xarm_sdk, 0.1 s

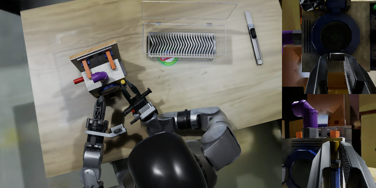R 269 -13 144, 85 13 50, 16 -99 -1, 11. L 264 65 104, 82 -57 0, 0 0 -100, 18. Camera 100 19 931, 15 -8 -99, -46 -89 0
right.set_servo_cartesian([268.9, -12.7, 144.1, -1.4, -59.8, -169.5])
right.set_gripper_position(118)
left.set_servo_cartesian([263.5, 65.0, 104.1, -90.1, -0.2, -124.5])
left.set_gripper_position(185)

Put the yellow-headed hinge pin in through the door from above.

right.set_servo_cartesian([269.1, -12.6, 139.2, -1.4, -59.9, -169.6])
right.set_gripper_position(0)
left.set_servo_cartesian([263.5, 65.0, 104.2, -90.1, -0.3, -124.5])
left.set_gripper_position(0)
